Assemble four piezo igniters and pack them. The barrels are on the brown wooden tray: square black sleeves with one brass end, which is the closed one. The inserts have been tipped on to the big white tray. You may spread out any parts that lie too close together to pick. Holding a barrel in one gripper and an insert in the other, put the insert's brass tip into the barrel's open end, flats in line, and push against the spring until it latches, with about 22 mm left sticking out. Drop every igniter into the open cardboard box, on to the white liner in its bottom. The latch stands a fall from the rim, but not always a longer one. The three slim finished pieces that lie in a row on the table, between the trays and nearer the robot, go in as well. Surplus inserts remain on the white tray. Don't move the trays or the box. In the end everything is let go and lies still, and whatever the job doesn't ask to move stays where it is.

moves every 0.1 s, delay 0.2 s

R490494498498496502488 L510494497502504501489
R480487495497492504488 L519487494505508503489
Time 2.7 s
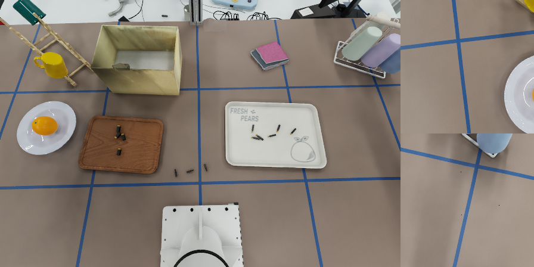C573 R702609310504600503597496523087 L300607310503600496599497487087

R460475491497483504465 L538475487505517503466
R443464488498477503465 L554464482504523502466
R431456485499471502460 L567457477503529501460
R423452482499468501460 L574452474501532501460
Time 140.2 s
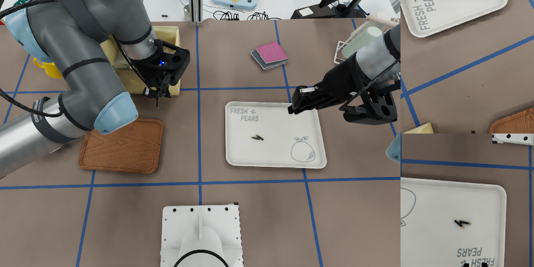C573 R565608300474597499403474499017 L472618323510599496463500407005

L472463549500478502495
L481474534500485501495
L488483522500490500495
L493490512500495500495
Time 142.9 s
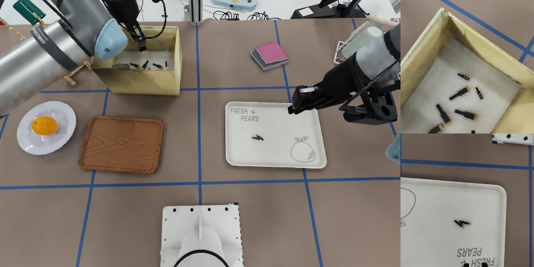C573 R565608300474597499403474499017 L448621369503600499561498421005

L470517536500467502495
L477512527500476502495
L485507517500485501495
L491504510500491500495
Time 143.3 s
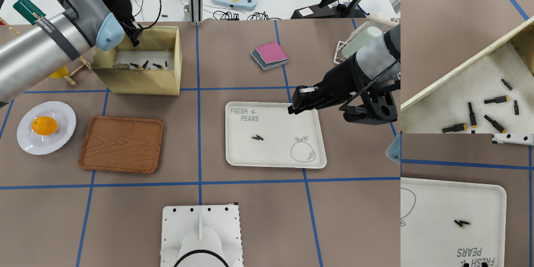C573 R565608300474597499403474499017 L440626379500600500583499444005

L496502505500495500495
L498501503
hold
hold
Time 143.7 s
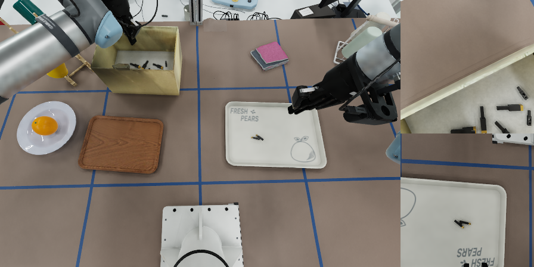C573 R565608300474597499403474499017 L438627381500600499587500451005

hold
hold
hold
L500499500500501500515
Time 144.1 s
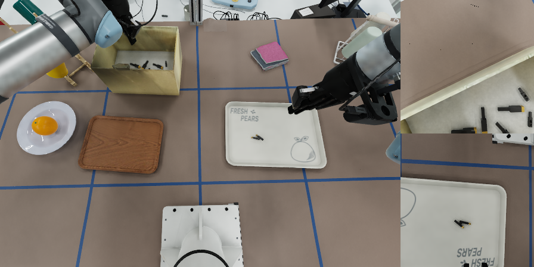C573 R565608300474597499403474499017 L438627381500600499587500451005

L500498500500501500515
L500498500500501500515
L500497499500500500515
L501489495500500500506
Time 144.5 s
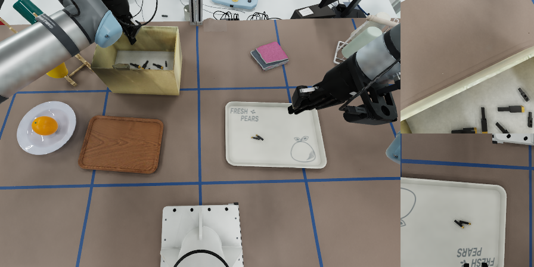C573 R565608300474597499403474499017 L438627382500600500587500451013

L501481490
L500464480
L498451471
L498439464
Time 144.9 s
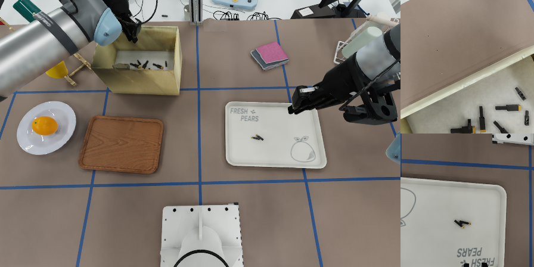C573 R565608300474597499403474499017 L438623380500600500587500451020

L498431460
L498438463
L498446467
L498463477
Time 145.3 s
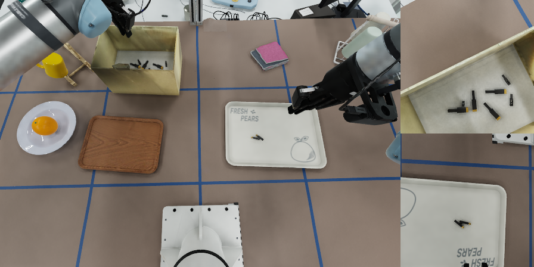C573 R565608300474597499403474499017 L439609372500600500587500451020

L498478485
L498488491
L498495495
L498498497
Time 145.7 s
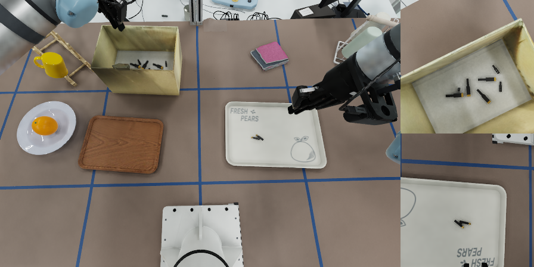C573 R565608300474597499403474499017 L439600367500600500587500451020

L498500498
L498501499
hold
hold
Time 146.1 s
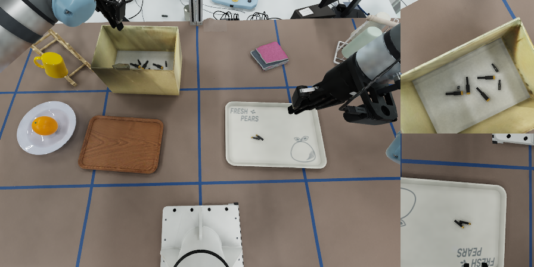C573 R565608300474597499403474499017 L438599366500600500587500451020

hold
hold
hold
hold
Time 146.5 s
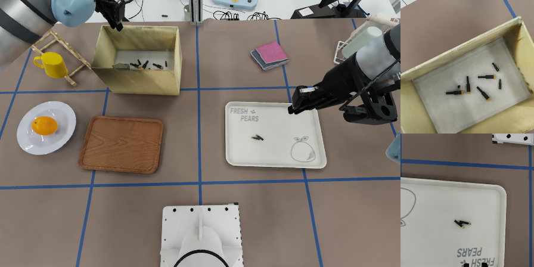C573 R565608300474597499403474499017 L438599366500600500587500451020

hold
hold
hold
hold
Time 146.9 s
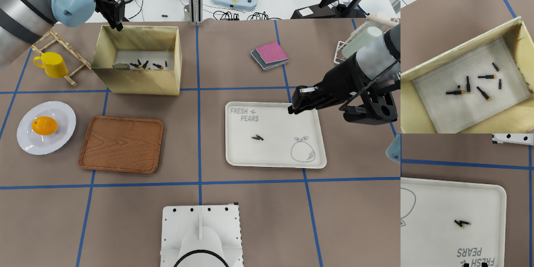C573 R565608300474597499403474499017 L438599366500600500587500451020

hold
hold
hold
hold
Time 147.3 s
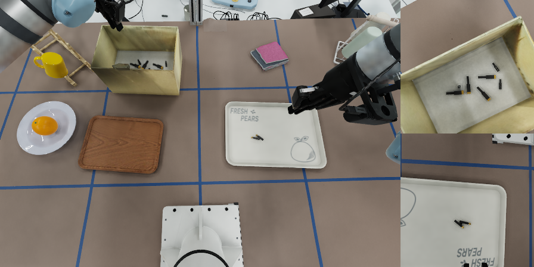C573 R565608300474597499403474499017 L438600366500600500587500451020

hold
hold
hold
hold
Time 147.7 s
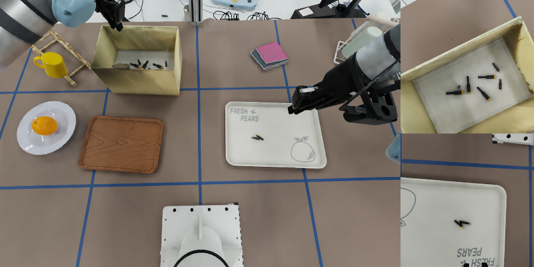C573 R565608300474597499403474499017 L438600366500600500587500451020

done
